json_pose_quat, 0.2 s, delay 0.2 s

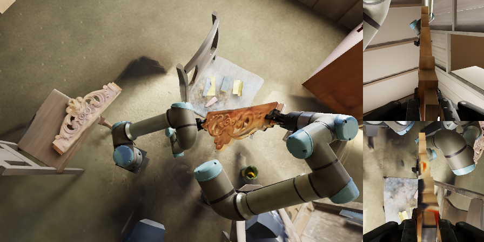R 386 -304 622, 15 44 -89, 9 89 45, 23. L 390 -79 154, 21 -44 87, -8 -90 -43, 24. Camera 43 -49 1529, 21 9 -97, 38 -92 0
{"right": {"position": [0.386, -0.304, 0.622], "rotation": [0.065, 0.060, 0.969, 0.230], "gripper": 0.023}, "left": {"position": [0.390, -0.079, 0.154], "rotation": [0.015, 0.111, -0.226, 0.968], "gripper": 0.024}}

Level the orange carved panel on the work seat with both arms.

{"right": {"position": [0.395, -0.319, 0.599], "rotation": [0.057, 0.052, 0.962, 0.260], "gripper": 0.000}, "left": {"position": [0.391, -0.064, 0.146], "rotation": [0.002, 0.119, -0.255, 0.960], "gripper": 0.000}}
